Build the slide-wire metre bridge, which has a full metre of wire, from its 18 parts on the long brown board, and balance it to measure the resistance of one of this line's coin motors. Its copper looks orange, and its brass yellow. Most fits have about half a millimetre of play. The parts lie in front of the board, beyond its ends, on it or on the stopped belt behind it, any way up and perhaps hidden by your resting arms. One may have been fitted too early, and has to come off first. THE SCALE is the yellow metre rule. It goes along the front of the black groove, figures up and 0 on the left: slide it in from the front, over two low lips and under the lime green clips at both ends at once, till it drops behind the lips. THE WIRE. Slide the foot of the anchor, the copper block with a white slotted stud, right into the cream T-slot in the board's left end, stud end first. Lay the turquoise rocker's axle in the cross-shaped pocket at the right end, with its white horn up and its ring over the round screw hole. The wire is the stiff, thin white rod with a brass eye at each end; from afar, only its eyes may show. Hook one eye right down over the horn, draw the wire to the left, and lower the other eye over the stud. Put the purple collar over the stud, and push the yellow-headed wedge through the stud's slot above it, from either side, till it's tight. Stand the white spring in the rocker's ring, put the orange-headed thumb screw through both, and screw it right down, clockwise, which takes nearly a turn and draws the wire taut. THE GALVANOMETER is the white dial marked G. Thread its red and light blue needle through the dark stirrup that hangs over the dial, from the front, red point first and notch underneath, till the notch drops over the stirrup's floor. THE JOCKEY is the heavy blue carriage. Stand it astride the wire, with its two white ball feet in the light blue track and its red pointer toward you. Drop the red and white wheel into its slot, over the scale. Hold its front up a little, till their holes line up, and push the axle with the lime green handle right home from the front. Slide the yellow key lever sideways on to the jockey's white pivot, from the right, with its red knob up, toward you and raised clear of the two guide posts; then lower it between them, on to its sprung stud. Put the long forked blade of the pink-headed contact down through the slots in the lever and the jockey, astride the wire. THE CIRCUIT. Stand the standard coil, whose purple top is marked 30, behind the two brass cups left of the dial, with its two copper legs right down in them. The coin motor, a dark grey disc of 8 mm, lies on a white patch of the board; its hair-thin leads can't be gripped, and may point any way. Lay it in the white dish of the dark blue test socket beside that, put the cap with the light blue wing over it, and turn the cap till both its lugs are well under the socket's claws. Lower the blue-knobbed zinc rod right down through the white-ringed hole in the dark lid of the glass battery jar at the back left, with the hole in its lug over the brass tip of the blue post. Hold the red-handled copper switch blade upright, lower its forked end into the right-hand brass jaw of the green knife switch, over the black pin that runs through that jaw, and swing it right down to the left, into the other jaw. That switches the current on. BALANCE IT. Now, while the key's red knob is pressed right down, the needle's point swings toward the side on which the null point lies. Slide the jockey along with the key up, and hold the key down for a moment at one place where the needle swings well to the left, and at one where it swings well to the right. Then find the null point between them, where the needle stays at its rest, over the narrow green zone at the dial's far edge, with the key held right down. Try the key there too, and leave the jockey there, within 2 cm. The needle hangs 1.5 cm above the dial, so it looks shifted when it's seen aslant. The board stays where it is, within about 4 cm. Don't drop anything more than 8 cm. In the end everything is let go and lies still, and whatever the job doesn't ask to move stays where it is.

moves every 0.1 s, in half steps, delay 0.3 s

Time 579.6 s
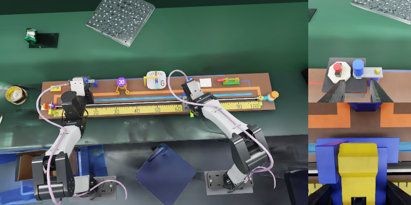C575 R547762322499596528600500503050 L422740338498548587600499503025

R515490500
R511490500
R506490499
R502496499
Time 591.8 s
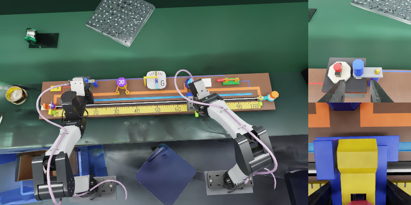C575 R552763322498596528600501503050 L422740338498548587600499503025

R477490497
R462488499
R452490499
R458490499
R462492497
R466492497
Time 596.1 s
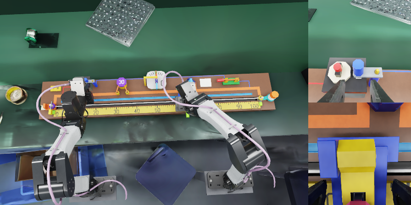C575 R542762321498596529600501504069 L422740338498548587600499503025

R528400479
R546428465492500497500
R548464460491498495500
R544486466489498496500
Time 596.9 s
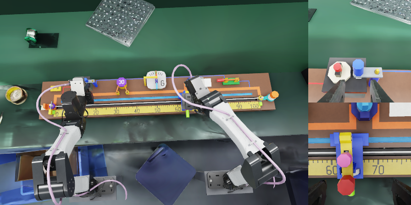C575 R547741319497595532600502503069 L422740338498548587600499503025

R519494483
R512494488
R507494491
R503494492
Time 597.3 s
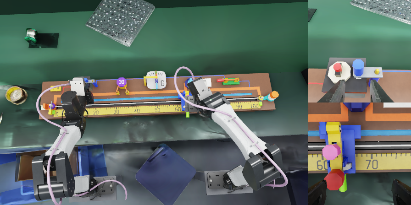C575 R550742317499596530600500503069 L422740338498548587600499503025

R501494493
R501492493
R501492493
R502494495
R504494494
R503498497
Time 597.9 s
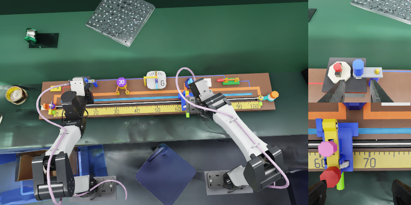C575 R551742316499596529600500504069 L422740338498548587600499503025

hold
hold
hold
hold
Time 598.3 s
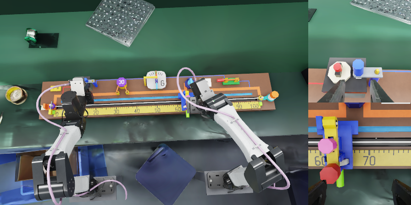C575 R551742315498596528600501504069 L422740338498548587600499503025

R499496503
R499498503
R499496503
R499496503
R499498503
R499510503
R499522503
R499530503
R500536500
R501538497
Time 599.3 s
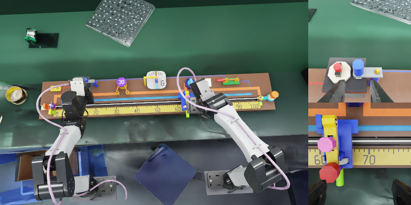C575 R551742315498596528600501504069 L422740338498548587600499503025

R502538499
R502538499
R501540497
R501542497
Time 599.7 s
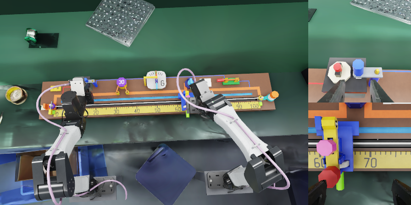C575 R551744315497596529600502504069 L422740338498548587600499503025

R503540497
R502536495
R504534494494500496500
R503534492494500496500
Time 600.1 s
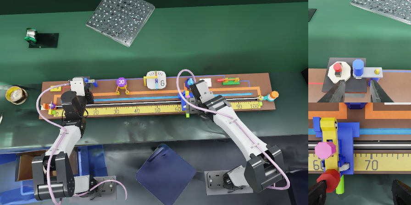C575 R551745316497595531600502504069 L422740338498548587600499503025

R505534491494500496500
R505534491494500496500
R504530494494500496500
R502520495
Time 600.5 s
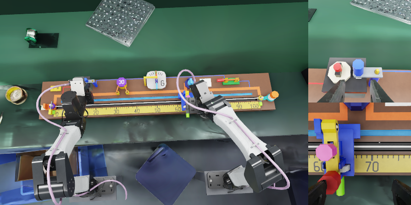C575 R551746316496595531600503504069 L422740338498548587600499503025

R503510497
R503510497
R503510497
R503510497
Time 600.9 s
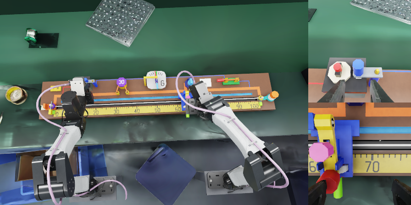C575 R551749316497595530600502504069 L422740338498548587600499503025

R503510497
R503508497
R503508497
R503508497
R503508497
R503508497
R505492491
R509476485
R502458490
R496442495
R470442515
R449454537
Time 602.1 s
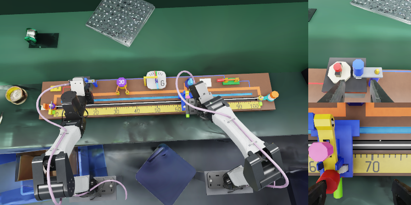C575 R551748315497596529600502504069 L422740338498548587600499503025

R446470536
R454498529
R465516524506504504500
R475530522509504505500
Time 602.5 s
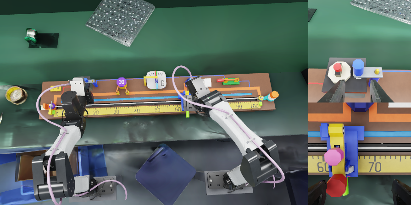C575 R547745318499596527600500505069 L422740338498548587600499503025

R480534519509504505500
R486530513509502505500
R485518515511502506500
R484500518512502508500
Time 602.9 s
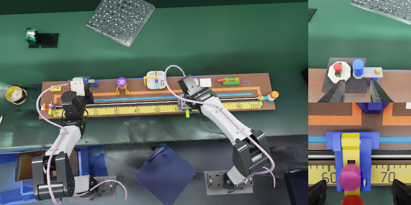C575 R544752320500597524600499505069 L422740338498548587600499503025

R484494518512502508500
R486492517511502506500
R488498514509502505500
R490500511508500503500
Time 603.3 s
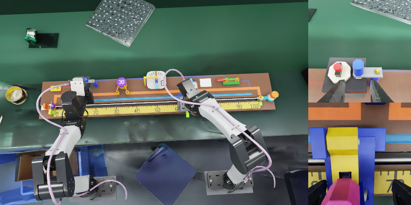C575 R544759320500597524600499504069 L422740338498548587600499503025

R490498511509500505500
R490496513509500505500
R488494514509500505500
R489488516509502505500
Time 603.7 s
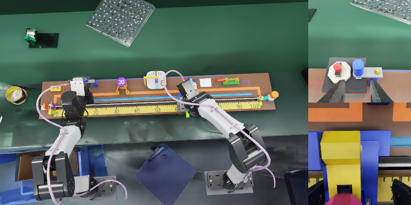C575 R544762320500597525600499504069 L422740338498548587600499503025

R488484514508502503500
R490482513506500504500
R490482513506500504500
R490482513506500504500
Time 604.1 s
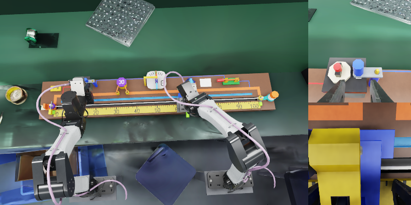C575 R543764320500597526600499504069 L422740338498548587600499503025

R490482513506502504500
R490482513506502504500
R490484513506500504500
R490484511506500504500
R490484511506500504500
R491486510506500504500
R495488509
R496490506
R495490504
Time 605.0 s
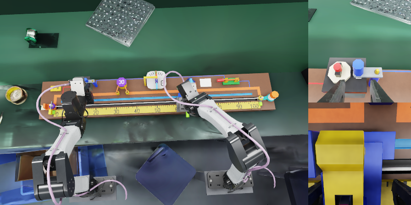C575 R543764321499596527600500504069 L422740338498548587600499503025

R497490503
R497492503
R499492503
R500494500
R501496497
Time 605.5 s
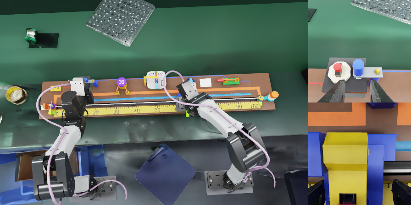C575 R542763322499596528600501504069 L422740338498548587600499503025

R503500497
R502502495
R502502495
R502502495
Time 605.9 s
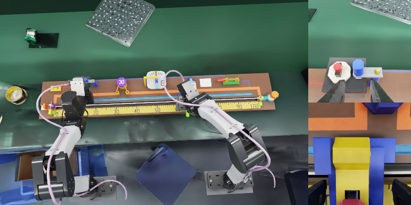C575 R542762322497596529600502504069 L422740338498548587600499503025

R503502497
R503502497
R503502497
R501502497
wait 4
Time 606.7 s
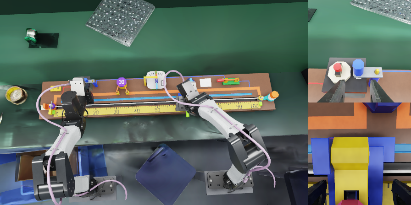C575 R542762322498596529600501504069 L422740338498548587600499503025

R500502500500500500460
R500502500500500500460
R500502500499500498460
R503502501499500498460
R503502501499500498460
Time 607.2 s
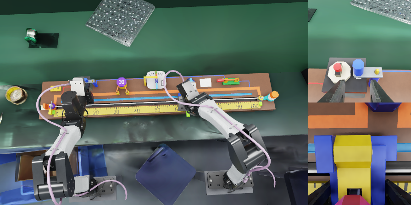C575 R542762322497596529600502504051 L422740338498548587600499503025

R503502501499500498460
R502496499
R499490498
R490490498
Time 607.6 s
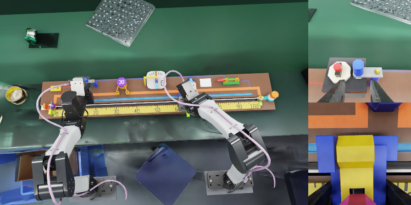C575 R542762322497596529600502504050 L422740338498548587600499503025

R482488499
R476490500
R473492498
R471496499
R477498501
R483498501
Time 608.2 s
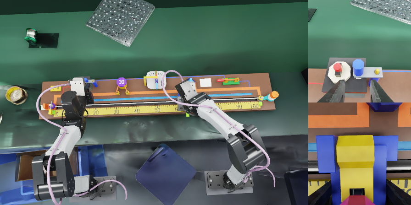C575 R541761321499596529600500503050 L422740338498548587600499503025

R486498502
R488504503
R488510503
R488510503
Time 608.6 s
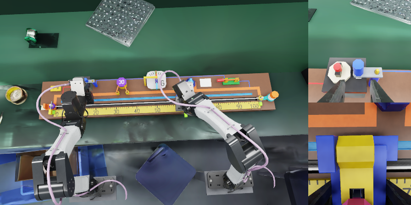C575 R539761321499596528600500503050 L422740338498548587600499503025

R488508503
R489508500
R489506500
R489506500
R489506500
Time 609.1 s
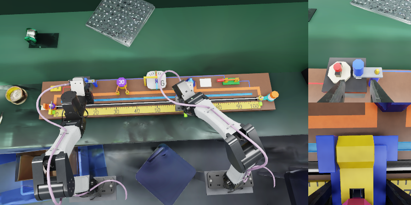C575 R539761322499596529600500503050 L422740338498548587600499503025

R491504499
R491500499
R491500499
R493500499
R494500501
